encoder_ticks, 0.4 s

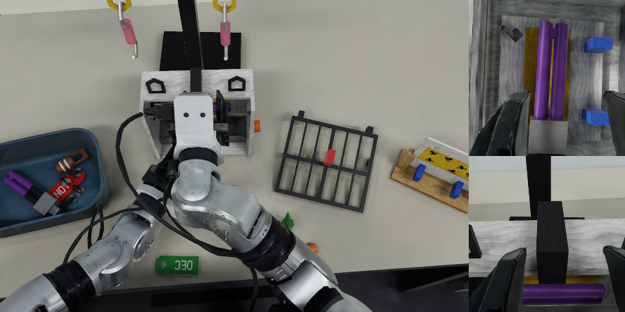R joints -53 9 28 3 36 41 -66, 397 31 186, 97 -5 -23, -5 -100 0, 44. L joints -38 49 -62 -2 29 16 20, 362 55 96, 85 -52 -6, -8 -1 -100, 41. Camera 64 3 709, 41 -2 -91, -6 -100 0
1451,2154,2362,2079,2456,2516,1295,44,1618,2608,1343,2028,2373,2228,2277,41

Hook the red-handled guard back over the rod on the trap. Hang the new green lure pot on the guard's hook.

1557,2048,2330,1773,2604,2742,1271,44,1620,2611,1348,2022,2367,2226,2277,42
